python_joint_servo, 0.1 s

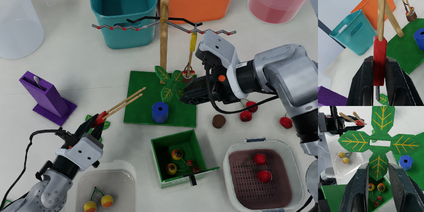R joints -106 -71 72 22 69 55 70, 324 -105 241, 14 78 -61, 87 -40 -30, 22. L joints -29 61 -37 -37 -26 25 19, 329 74 148, 86 -49 -14, -47 -66 -59, 12. Camera 80 -32 682, 45 -4 -89, -9 -100 0
right.servo_j([-1.851, -1.241, 1.259, 0.391, 1.212, 0.953, 1.224])
right.gripper.move(0.022)
left.servo_j([-0.504, 1.063, -0.645, -0.648, -0.458, 0.437, 0.327])
left.gripper.move(0.012)

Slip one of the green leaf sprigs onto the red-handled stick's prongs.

right.servo_j([-1.850, -1.215, 1.241, 0.387, 1.234, 0.942, 1.204])
right.gripper.move(0.015)
left.gripper.move(0.005)
